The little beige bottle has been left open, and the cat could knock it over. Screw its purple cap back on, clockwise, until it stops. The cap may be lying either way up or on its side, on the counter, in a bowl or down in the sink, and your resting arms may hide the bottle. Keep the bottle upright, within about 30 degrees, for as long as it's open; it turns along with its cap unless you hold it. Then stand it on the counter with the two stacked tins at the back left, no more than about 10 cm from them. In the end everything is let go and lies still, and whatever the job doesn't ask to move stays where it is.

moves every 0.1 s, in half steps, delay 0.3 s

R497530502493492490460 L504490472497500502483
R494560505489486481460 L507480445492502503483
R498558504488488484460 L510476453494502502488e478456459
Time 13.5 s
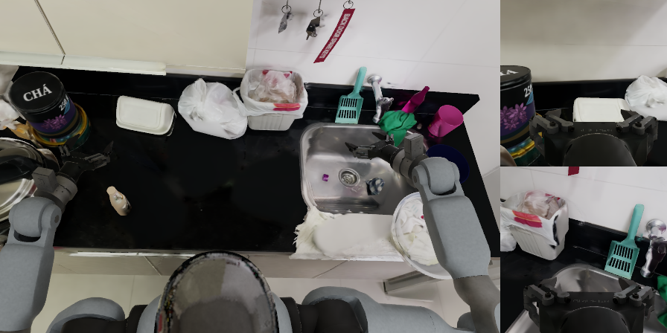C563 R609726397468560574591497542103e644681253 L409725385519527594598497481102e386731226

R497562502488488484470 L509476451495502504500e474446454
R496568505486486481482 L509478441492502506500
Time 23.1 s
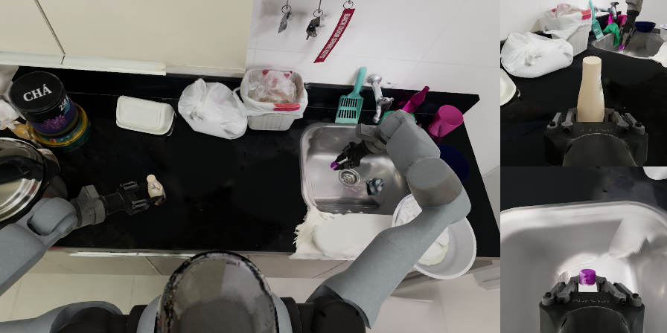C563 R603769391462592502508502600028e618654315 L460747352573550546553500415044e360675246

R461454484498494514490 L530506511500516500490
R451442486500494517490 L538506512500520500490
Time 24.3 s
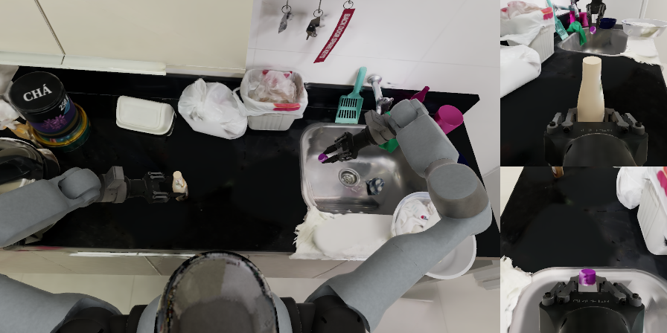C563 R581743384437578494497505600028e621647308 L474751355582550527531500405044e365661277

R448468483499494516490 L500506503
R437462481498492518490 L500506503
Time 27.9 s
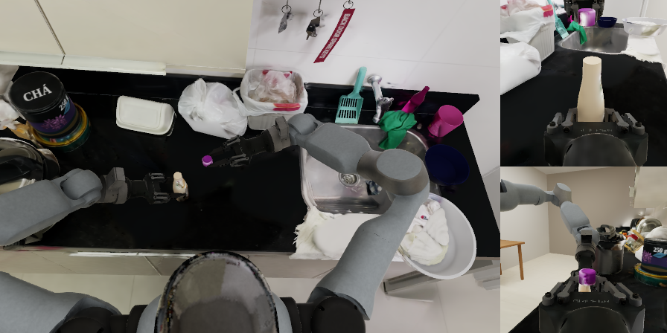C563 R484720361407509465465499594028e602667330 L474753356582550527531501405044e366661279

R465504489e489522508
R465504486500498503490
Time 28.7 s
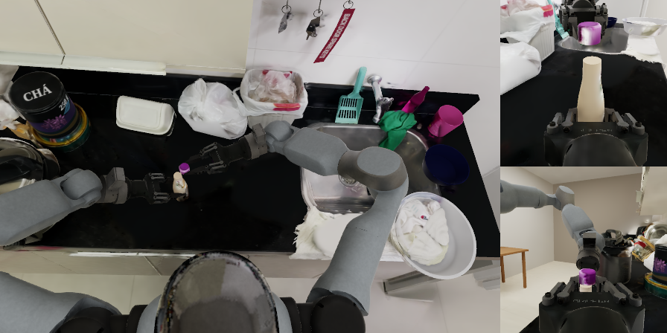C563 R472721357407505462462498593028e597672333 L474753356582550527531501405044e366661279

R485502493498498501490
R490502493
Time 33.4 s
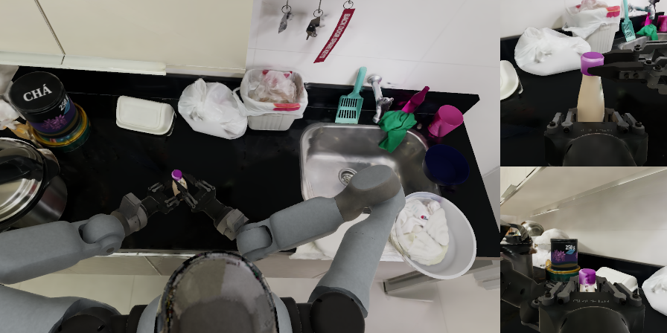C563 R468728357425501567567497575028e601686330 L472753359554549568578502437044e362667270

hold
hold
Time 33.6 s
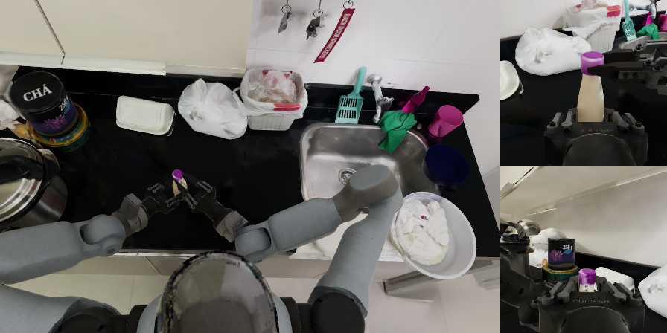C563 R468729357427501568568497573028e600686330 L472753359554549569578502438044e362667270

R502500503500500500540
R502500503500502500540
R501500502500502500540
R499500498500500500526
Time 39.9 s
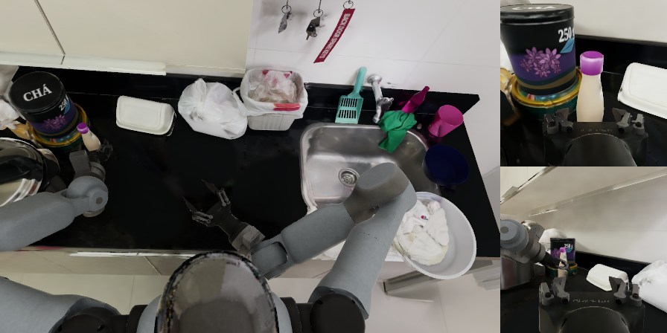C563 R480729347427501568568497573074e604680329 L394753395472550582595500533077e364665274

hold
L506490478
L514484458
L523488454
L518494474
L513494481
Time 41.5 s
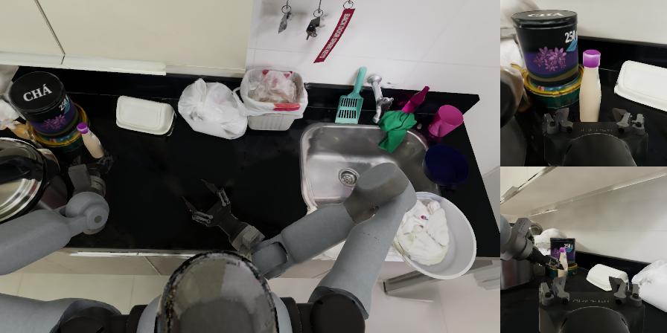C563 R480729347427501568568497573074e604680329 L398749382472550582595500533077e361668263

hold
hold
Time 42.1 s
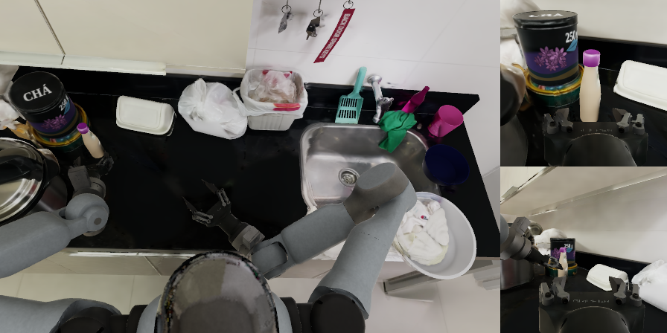C563 R480729347427501568568497573074e604680329 L399748382472550582595500532077e361668262

hold
hold
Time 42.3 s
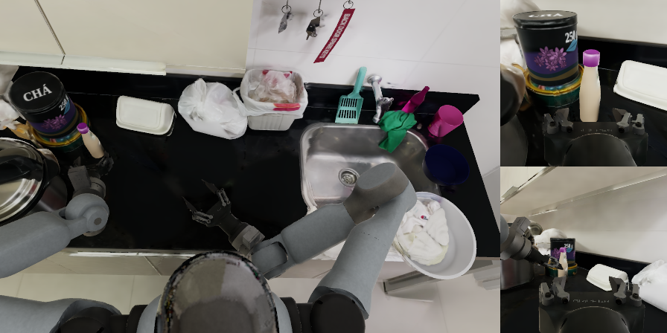C563 R480729347427501568568497573074e604680329 L399748382472550582595500532077e361668262

hold
hold
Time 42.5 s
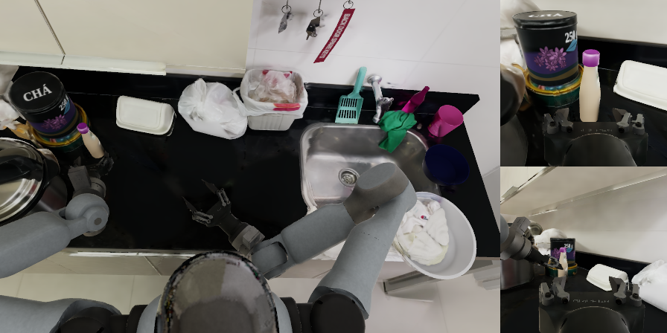C563 R480729347427501568568497573074e604680329 L399748382472550582595500532077e361668262

hold
hold
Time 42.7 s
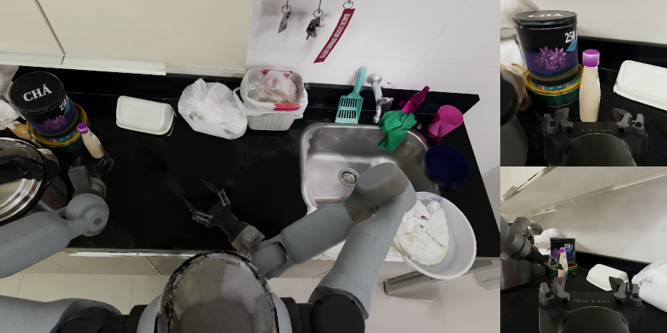C563 R480729347427501568568497573074e604680329 L399748382472550582595500532077e361668262

done
